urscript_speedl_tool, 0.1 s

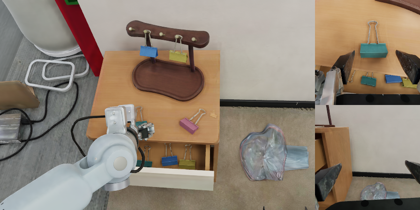R 216 888 182, 6 3 100, 100 -6 -5, 101. L -168 803 402, -1 79 62, 100 -2 3, 68. Camera 1285, -12 86 50, 99 13 0

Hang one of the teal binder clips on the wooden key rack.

speedl(in_tool([0.000, 0.000, 0.000, 0.00, 0.00, 0.00]), a=5) # right
rq_move(0) # right
speedl(in_tool([-0.006, -0.004, 0.056, 0.02, -0.04, 0.07]), a=5) # left
rq_move(83) # left
